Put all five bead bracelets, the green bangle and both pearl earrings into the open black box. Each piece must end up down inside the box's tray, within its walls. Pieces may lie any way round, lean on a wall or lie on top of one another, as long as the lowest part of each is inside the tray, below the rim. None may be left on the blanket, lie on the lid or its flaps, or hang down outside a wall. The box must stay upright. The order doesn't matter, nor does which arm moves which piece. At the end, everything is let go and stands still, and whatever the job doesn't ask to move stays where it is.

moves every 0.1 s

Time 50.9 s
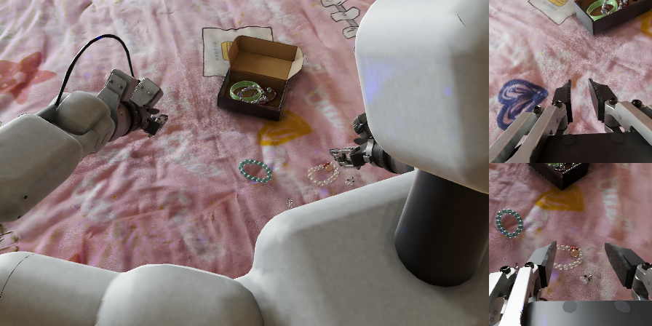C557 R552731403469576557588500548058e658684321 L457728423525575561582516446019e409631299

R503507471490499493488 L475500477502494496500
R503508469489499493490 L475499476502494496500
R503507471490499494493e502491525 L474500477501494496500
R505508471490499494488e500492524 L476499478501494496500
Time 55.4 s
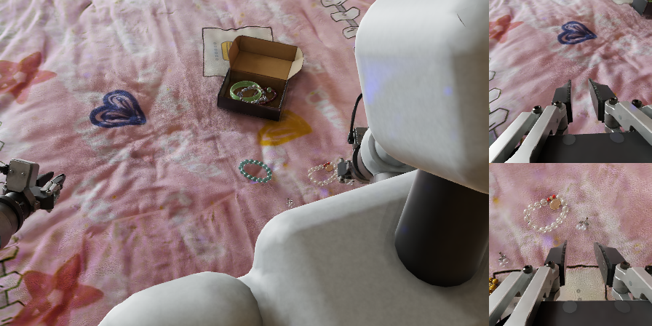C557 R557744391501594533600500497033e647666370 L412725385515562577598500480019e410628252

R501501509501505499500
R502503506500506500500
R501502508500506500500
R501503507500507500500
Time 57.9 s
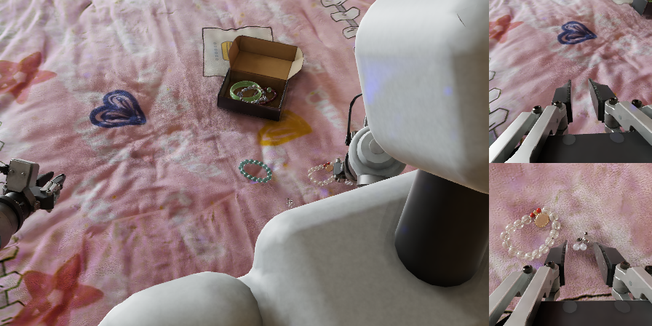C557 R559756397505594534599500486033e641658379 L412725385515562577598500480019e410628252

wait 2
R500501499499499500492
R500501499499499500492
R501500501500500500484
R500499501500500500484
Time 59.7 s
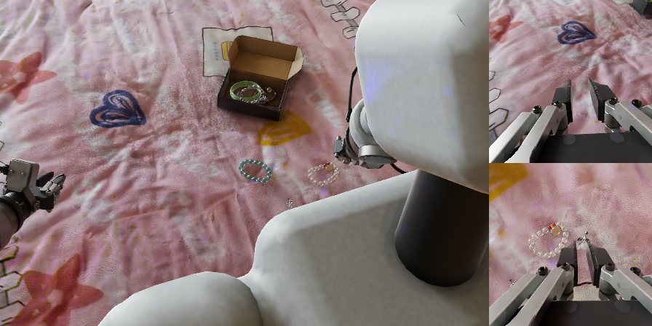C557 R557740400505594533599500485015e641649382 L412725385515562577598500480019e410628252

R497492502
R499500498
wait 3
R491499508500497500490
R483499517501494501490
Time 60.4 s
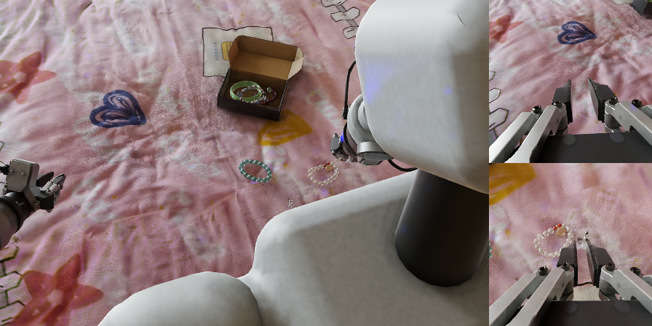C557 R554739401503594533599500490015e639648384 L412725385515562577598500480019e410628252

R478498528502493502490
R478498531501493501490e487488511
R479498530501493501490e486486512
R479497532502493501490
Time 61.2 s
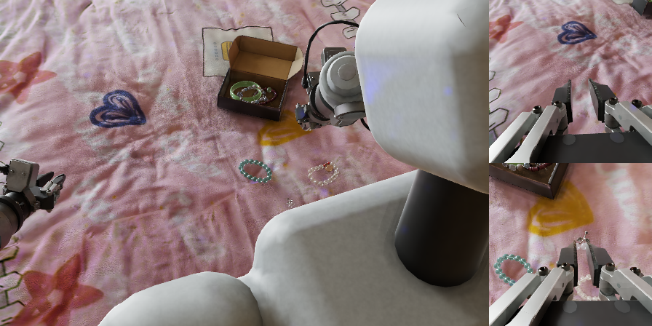C557 R535738422491594534599504514015e630644390 L412725385515562577598500480019e410628252

R479497531502494502490
R478497531502493502490
R477498532501493501490
R479497532501494501490
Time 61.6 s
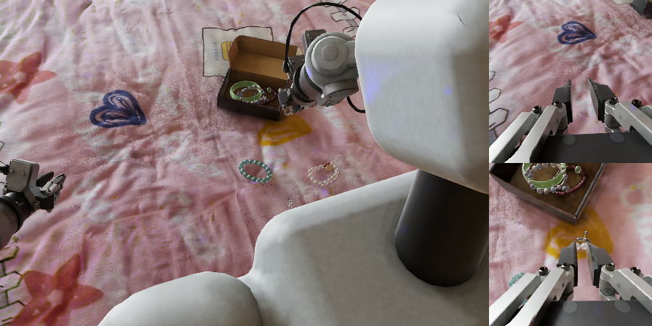C557 R525738433485593534597506525015e624644393 L412725385515562577598500480019e410628252

R478497532502493502490
R478497533502493502490
R479498531501493501490
R479497532502493501490
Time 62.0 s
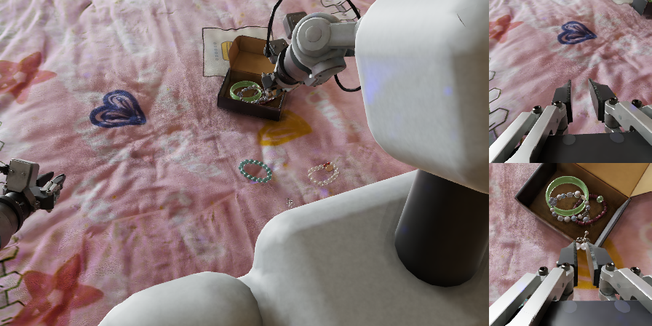C557 R515737443479592533593508537015e617643395 L412725385515562577598500480019e410628252

R479497533502493502490e481503505
R480498531501494501490e481501505
R480499531501494501490
R478499532502493502490
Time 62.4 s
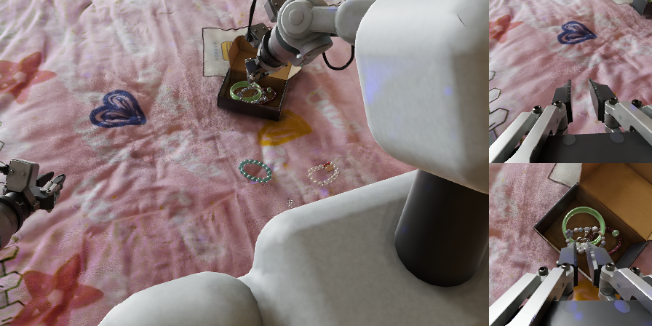C557 R505736454473591531587510548015e608643397 L412725385515562577598500480020e410628252

R482501532501494501490
R487513524501496500490e475496505
R491520518e477497503
R498521512
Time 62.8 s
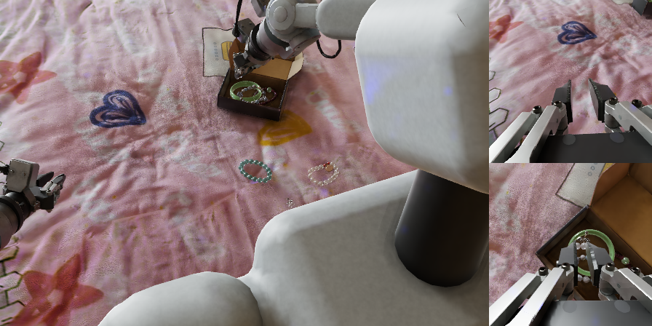C557 R499741461470591530584511553015e600642399 L412725385515562577598500480020e410628252

R500517508
R501517503
R501517500e493498501
R501513501e493495501
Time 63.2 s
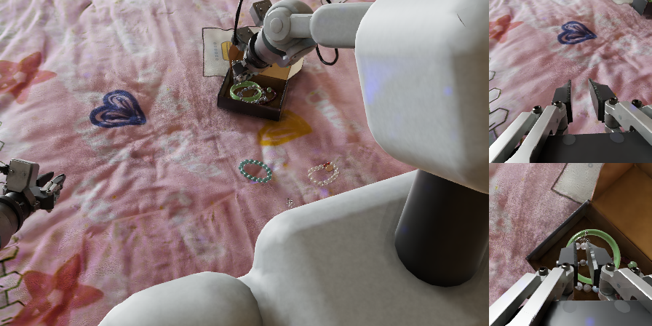C557 R498748461470591530584511553015e596644399 L412725385515562577598500480020e410628252

R502508503
R502504504
R501505502
R501507501e495496501
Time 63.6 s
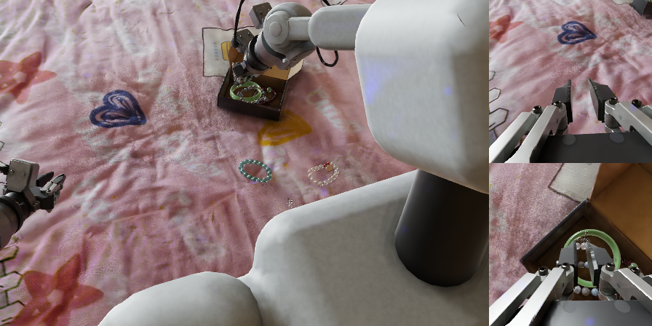C557 R498749462470591530585510552015e595643399 L412725385515562577598500480020e410628252

R501509501e494495501
R502506502
R501502503501500500514
R500500503500500501512
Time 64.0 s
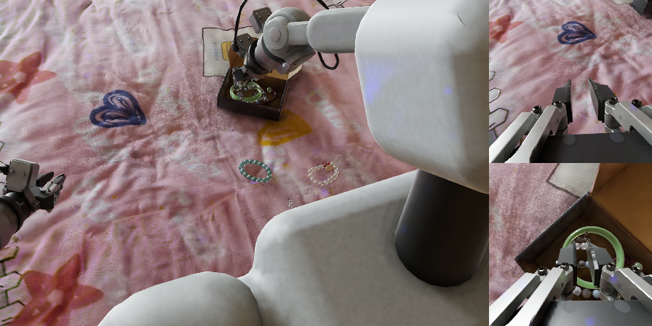C557 R498752461470591530584510553019e594642399 L412725385515562577598500480020e410628252

R501500503500500500510
R502500503e498495501
Re498495501
R500499502
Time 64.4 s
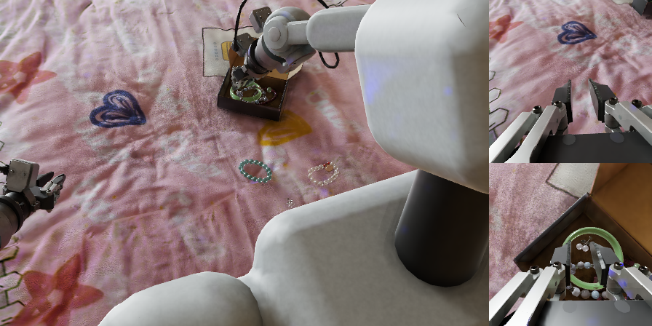C557 R498752462470591530584510553025e593641399 L412725385515562577598500480020e410628252

hold
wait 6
R500488501
R501476502
R503462497
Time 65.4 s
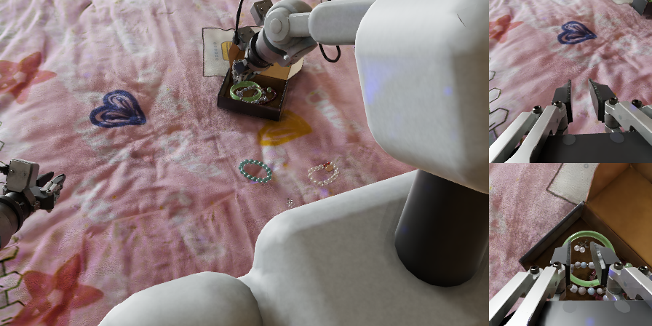C557 R499746463471591531585510552025e595638400 L412725385515562577598500480020e410628252

R505456489
R507471476
R508488466500498499500
R510500461499498498500e517490498
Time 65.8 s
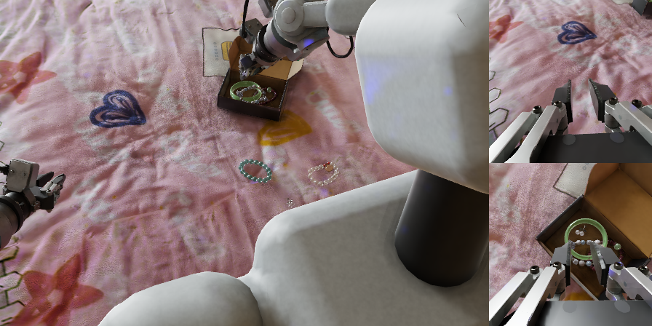C557 R503737454472591531585509552025e604632400 L412725385515562577598500480020e410628252

R509500462
R512501463499498498500
R512503463
R510502463
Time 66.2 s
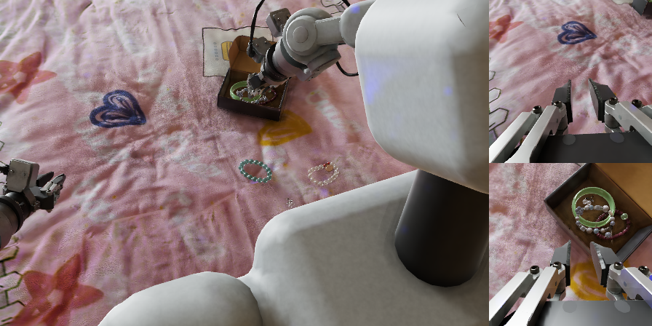C557 R508737441473591530584508553025e610629399 L412725385515562577598500480020e410628252

R512502462500499498500
R511502462
R510501462499498499500e516506496
R513502463e517508495
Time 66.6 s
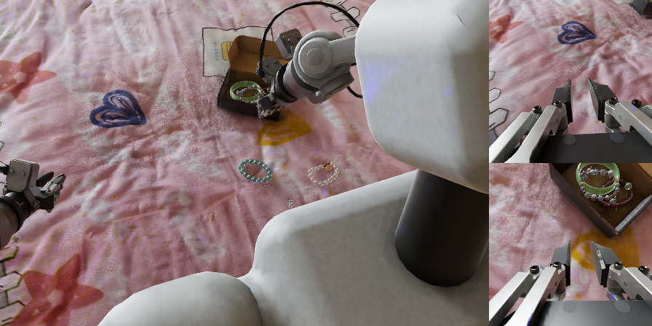C557 R514737428475592530584506553025e616630397 L412725385515562577598500480020e410628252

R511502463499499499500
R510501462499498498500
R511502462
R512502463499499499500e512509496
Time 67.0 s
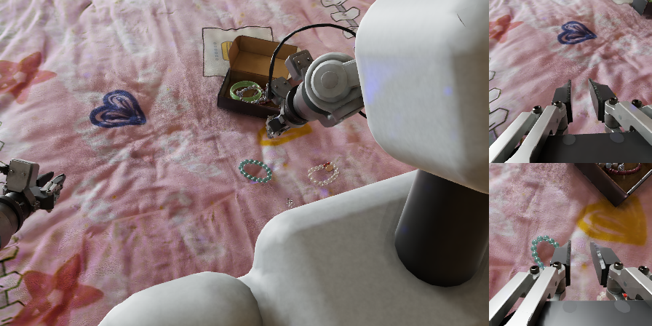C557 R518738415476593530584504554025e620631396 L412725385515562577598500480020e410628252

R513503463499499498505e511511495
R511502461499498499505
R510501463499498499500
R512502463
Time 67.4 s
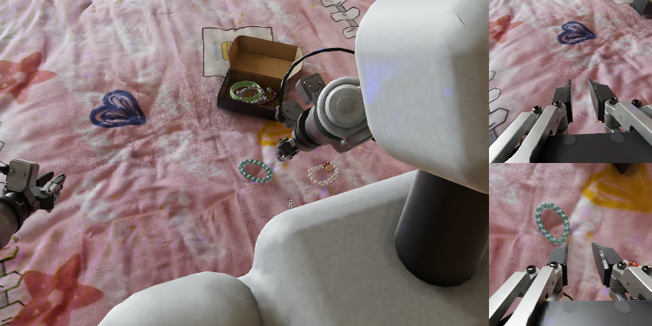C557 R523738402478593529584503555030e624634394 L412725385515562577598500480020e410628252

R512502462499499498500
R513502463
R510502466e505513496
R510502471499499499500e505514496
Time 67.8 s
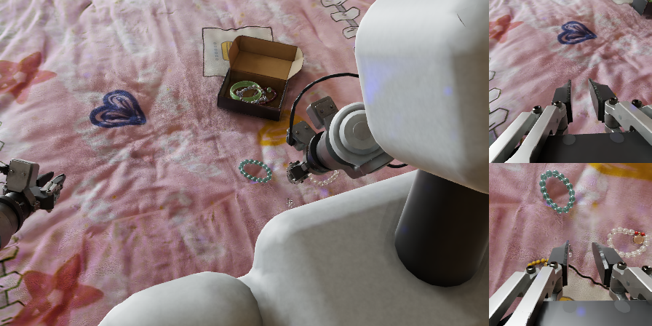C557 R528739391480594529583501555030e625636394 L412725385515562577598500480020e410628252

R507501474
R505500480500499499500
R505501483
R503501489
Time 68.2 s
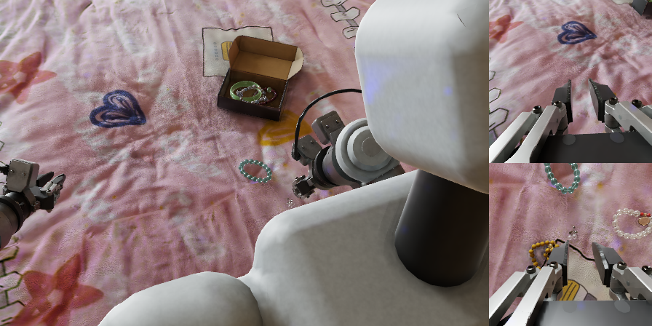C557 R530739383481594528583500556030e625639393 L412725385515562577598500480020e410628252

R503500491
R503500492
R503501490
R503501491
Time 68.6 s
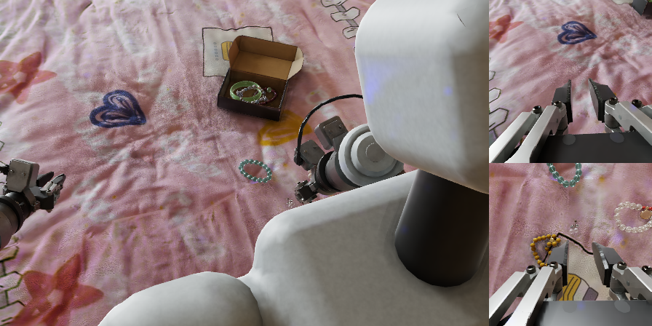C557 R531739380481594528583500556030e625639393 L412725385515562577598500480020e410628252

R503500490
R503500490e496496502
R502500493e496495502
R501500497
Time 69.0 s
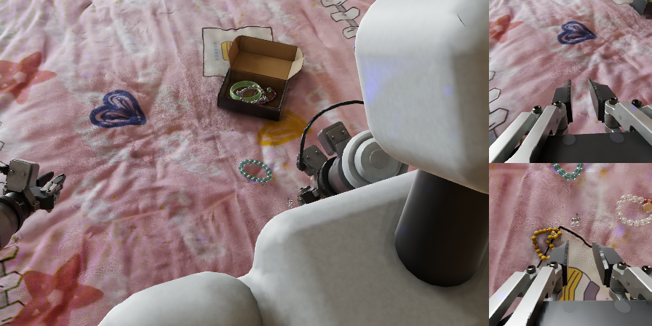C557 R532740378481594528583500556030e624638394 L412725385515562577598500480020e410628252

hold
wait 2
R496507504500494499500
R492514509500488499500
R491520517500486499500
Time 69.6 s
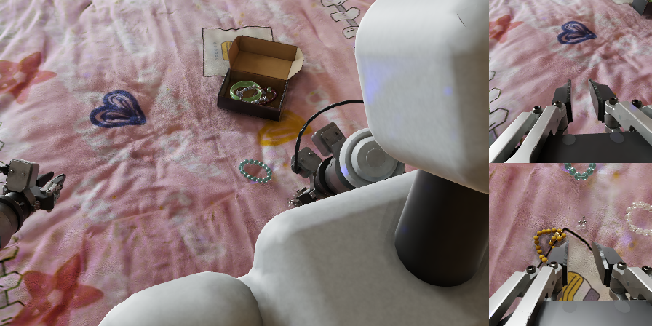C557 R529743379478594525575501566030e624638394 L412725385515562577598500480020e410628252

R493520517500487499500
R497515515501491499500
R499514510501497500500
R499514506
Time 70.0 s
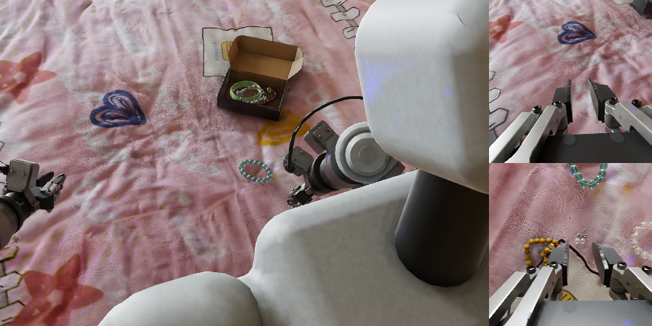C557 R527748383475594523568500573030e624637394 L412725385515562577598500480020e410628252

R499515503
R499512503
R500509502
R500508502
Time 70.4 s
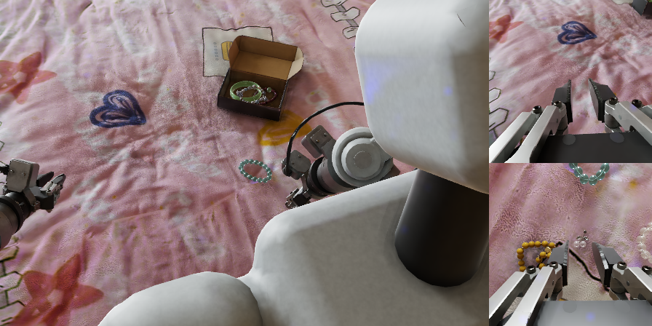C557 R527753384475594523568500573030e622640394 L412725385515562577598500480020e410628252

R500508501e501509498
R500508502e501509498
R500508501
R499505502
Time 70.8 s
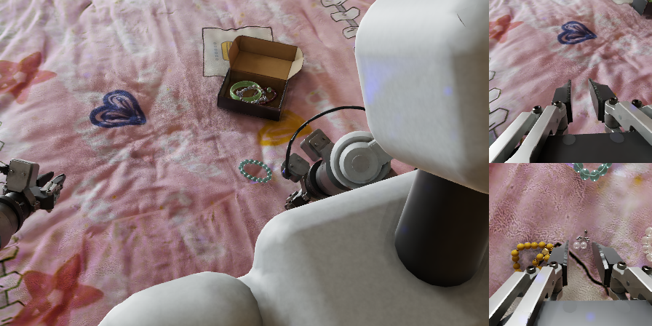C557 R526756384475594523568500573030e622642394 L412725385515562577598500480020e410628252

R499502501
hold
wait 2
R500500501500499500492
R500500500500499500492
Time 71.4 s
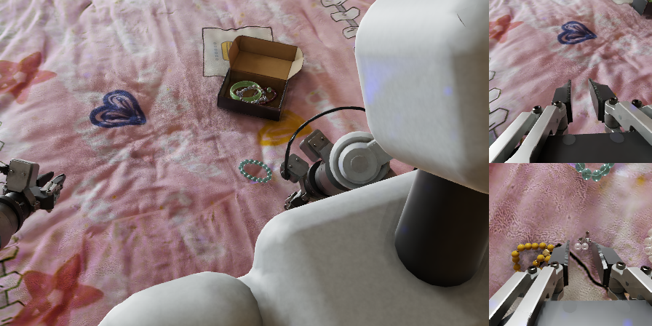C557 R526756384475594523568500573028e622643394 L412725385515562577598500480020e410628252

R501500501500500499484
R501500501500500499485
R500499500500500500487
R500499500500500500490
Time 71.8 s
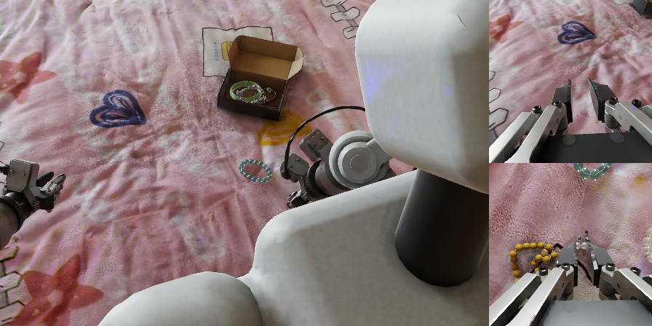C557 R527756385476594523568500573015e622642394 L412725385515562577598500480020e410628252

R500500500500500500494
R499500499500500500494
R500492499500500500494
R500485500
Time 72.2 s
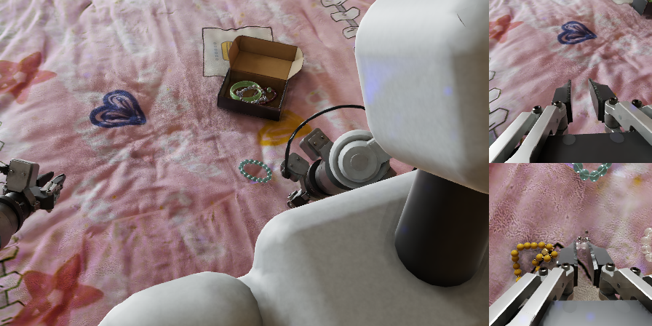C557 R527755385476594523568500573015e622641394 L412725385515562577598500480020e410628252

R498472503
R498464506
R496463510
R496467511e511488496
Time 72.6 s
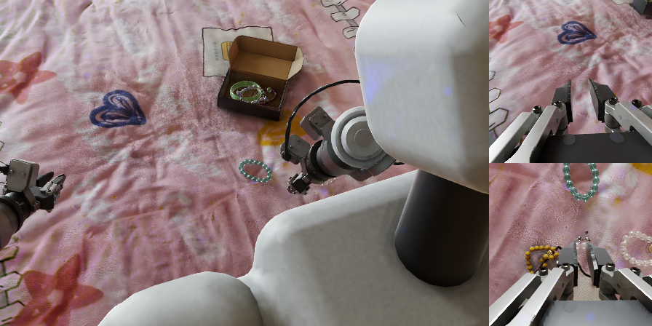C557 R526742387476594523568500573015e625635394 L412725385515562577598500480020e410628252

R497481507e508496497
R498493502
hold
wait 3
R497500509
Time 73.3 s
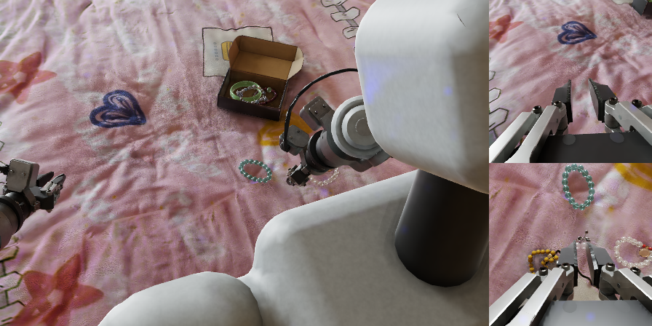C557 R525739389476594523568500573015e626634393 L412725385515562577598500480020e410628252

R494500520
R490498534502500501490
R488498538
R489498535
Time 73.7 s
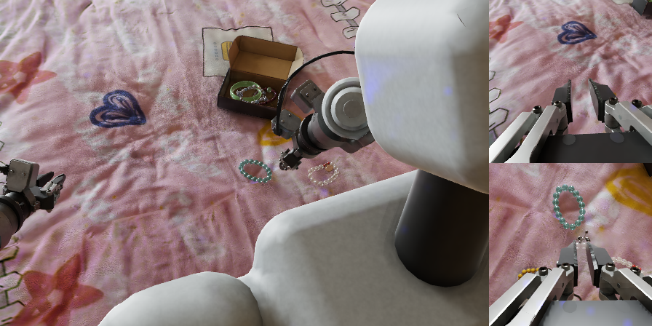C557 R521739399475594523567500574015e625633394 L412725385515562577598500480020e410628252

R489498536501501501490
R489498537501501502490
R490497537
R490497536
